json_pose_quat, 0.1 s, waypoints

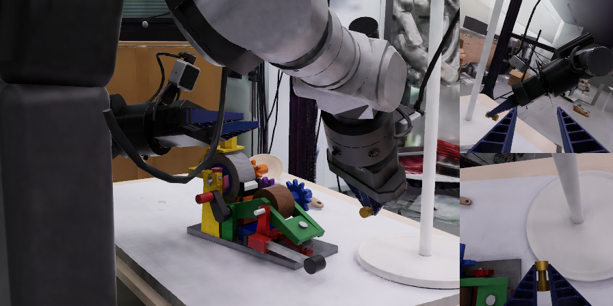R 383 -167 100, 57 44 -69, 28 -90 -35, 15. L 231 -52 227, 55 -81 21, -81 -45 37, 47. Camera -261 -909 385, 47 86 -21, 88 -48 0
{"right": {"position": [0.383, -0.167, 0.100], "rotation": [0.216, -0.917, -0.075, -0.327], "gripper": 0.015}, "left": {"position": [0.231, -0.052, 0.227], "rotation": [0.490, 0.601, -0.182, 0.605], "gripper": 0.047}}

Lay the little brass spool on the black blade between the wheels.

{"right": {"position": [0.374, -0.162, 0.110], "rotation": [0.245, -0.914, -0.061, -0.316], "gripper": 0.000}, "left": {"rotation": [0.492, 0.599, -0.179, 0.606]}}
